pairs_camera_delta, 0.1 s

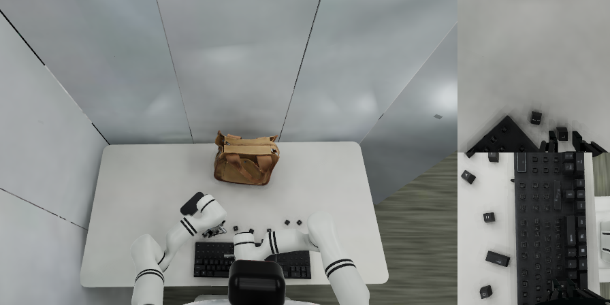R 48 402 1134, 2 43 90, -1 90 -43, 14. L -50 306 1203, 2 44 90, 70 -65 30, 27. Camera 1246, -1 -43 -90

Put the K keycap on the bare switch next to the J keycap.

R: position x=-2 y=+1 z=+1 rotation rx=-0.1 ry=-0.3 rz=+0.1 grip=-14 | L: position x=+1 y=+0 z=+2 rotation rx=+0.0 ry=+0.0 rz=-0.1 grip=+1
